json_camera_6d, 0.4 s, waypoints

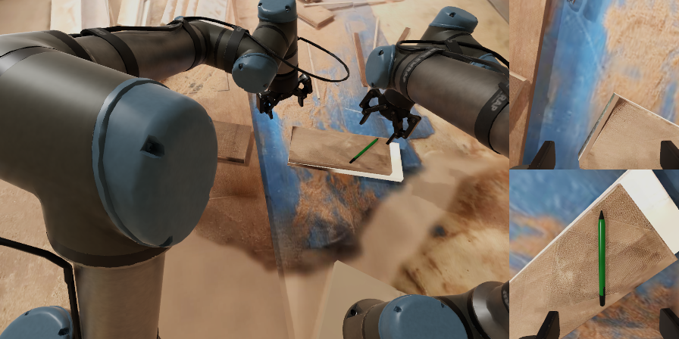R 331 -101 810, -19 63 76, 66 65 -37, 85. L 88 -166 831, 15 45 88, 92 -39 4, 88. Camera 743, 4 -51 -86
{"right": {"position": [0.331, -0.101, 0.810], "rotation": [0.727, -0.427, 0.537, 0.659, 0.652, -0.374], "gripper": 0.085}, "left": {"position": [0.088, -0.166, 0.831], "rotation": [-0.358, -0.807, 0.470, 0.922, -0.385, 0.040], "gripper": 0.088}}

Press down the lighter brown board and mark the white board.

{"right": {"position": [0.331, -0.123, 0.773], "rotation": [0.727, -0.428, 0.536, 0.659, 0.653, -0.373], "gripper": 0.088}, "left": {"position": [0.088, -0.166, 0.831], "rotation": [-0.358, -0.806, 0.471, 0.922, -0.385, 0.042], "gripper": 0.088}}
